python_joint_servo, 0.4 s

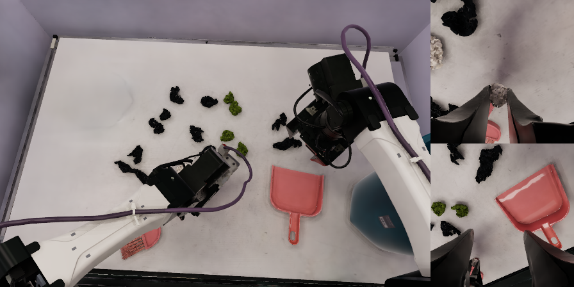R joints 17 108 103 -74 11 62, 366 -197 170, 23 -13 -96, -71 -70 -8, 61. L joints -47 104 69 -38 -1 -5, 250 54 44, 22 -18 -96, -65 -76 0, 18. Camera 147 2 763, 34 1 -94, 4 -100 1
right.servo_j([0.301, 1.880, 1.793, -1.298, 0.190, 1.082])
right.gripper.move(0.061)
left.servo_j([-0.814, 1.809, 1.199, -0.666, -0.020, -0.086])
left.gripper.move(0.018)

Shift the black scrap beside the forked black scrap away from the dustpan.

right.servo_j([0.260, 2.102, 1.900, -1.283, 0.167, 1.319])
left.servo_j([-0.814, 1.772, 1.236, -0.721, -0.019, -0.086])
left.gripper.move(0.014)
